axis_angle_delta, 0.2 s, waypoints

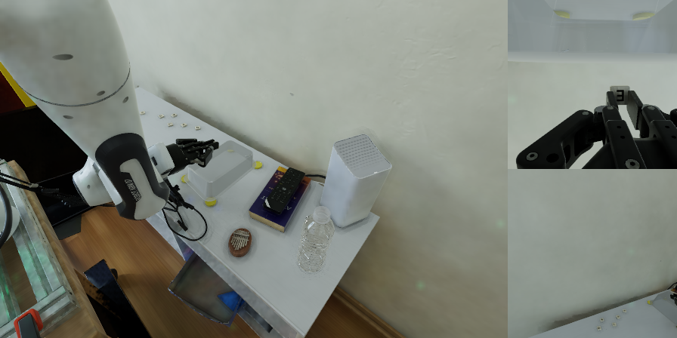R 512 -70 110, 97 -1 -23, 0 100 -1, 18. Camera 191 -573 577, 50 51 -70, 70 -72 -3

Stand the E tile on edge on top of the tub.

position: -0.2 0.4 -0.5; rotation: 0.83 0.52 0.21 1.2; gripper: 0.0
